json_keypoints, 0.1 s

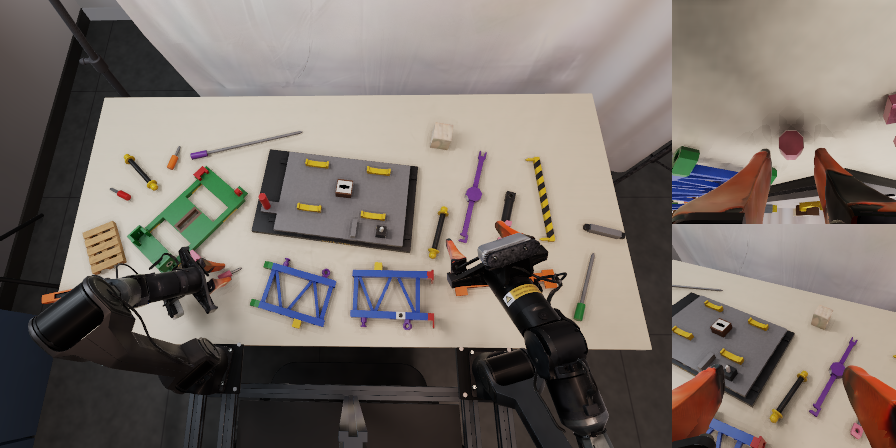R 220 -227 290, 84 24 -49, 30 -95 4, 91. L 206 302 28, 33 -55 -77, 86 51 1, 28. Camera 2 -3 980, 33 3 -94, 2 -100 -3
{"right": {"points": [119.3, -256.3, 348.6, 203.1, -174.2, 287.6, 236.2, -280.0, 291.6]}, "left": {"points": [165.9, 368.1, 119.5, 226.4, 314.6, 27.7, 185.4, 290.0, 27.4]}}

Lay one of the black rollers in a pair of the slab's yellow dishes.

{"right": {"points": [119.2, -256.3, 348.7, 203.1, -174.4, 287.8, 236.1, -279.8, 291.7]}, "left": {"points": [158.7, 383.7, 144.4, 219.7, 330.0, 52.9, 177.6, 305.8, 51.8]}}
